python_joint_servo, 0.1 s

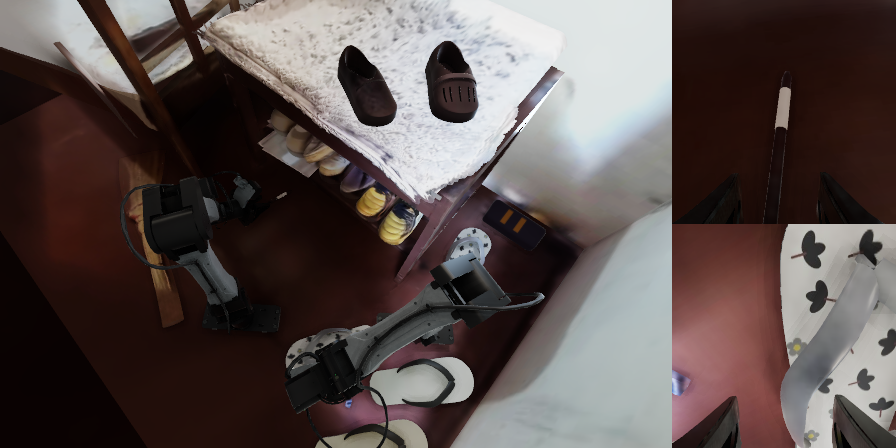R joints 121 84 51 -55 3 9, -118 -21 64, 3 5 -100, 93 37 4, 47. L joints 23 103 36 9 52 53, 352 236 35, 61 -60 -52, -71 -70 -3, 39. Camera -154 -14 871, 47 1 -88, 6 -100 2
right.servo_j([2.116, 1.472, 0.889, -0.954, 0.051, 0.166])
right.gripper.move(0.047)
left.servo_j([0.398, 1.799, 0.632, 0.161, 0.911, 0.926])
left.gripper.move(0.039)

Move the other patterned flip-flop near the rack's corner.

right.servo_j([2.127, 1.518, 0.819, -0.902, 0.080, 0.194])
right.gripper.move(0.046)
left.servo_j([0.344, 1.887, 0.699, 0.199, 0.907, 0.890])
left.gripper.move(0.038)
